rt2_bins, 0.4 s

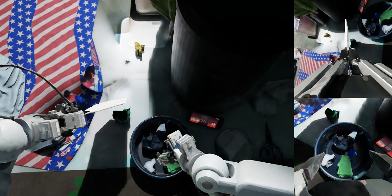R 326 -66 198, 46 27 -85, 51 -86 0, 101. L 392 193 389, 47 -46 -75, -88 -16 -45, 2. Camera 99 22 1188, 39 -1 -92, -4 -100 0

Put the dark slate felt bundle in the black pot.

0 127 127 130 129 129 132 0 128 128 133 129 126 127 255
